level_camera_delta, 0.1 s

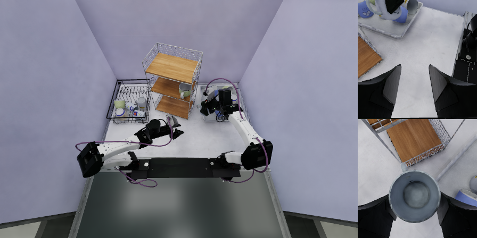R 167 739 512, -57 58 58, 72 1 69, 63. L 8 745 359, 91 19 37, 38 -1 -93, 49. Camera 956, -1 87 50, 100 1 0

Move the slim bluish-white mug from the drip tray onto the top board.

R483497460502478505459 L510488482505513494501
